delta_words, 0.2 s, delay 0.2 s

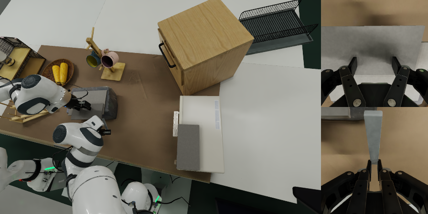R -444 830 162, 2 98 20, 100 -2 -2, 14. L -583 784 299, 1 100 0, -100 1 3, 70. Camera 921, -14 93 34, 99 15 0

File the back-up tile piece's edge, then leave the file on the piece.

R right 3 up 7 near 7 tipleft 1 close 14 L left 1 down 3 near 1 tipaway 0 close 1
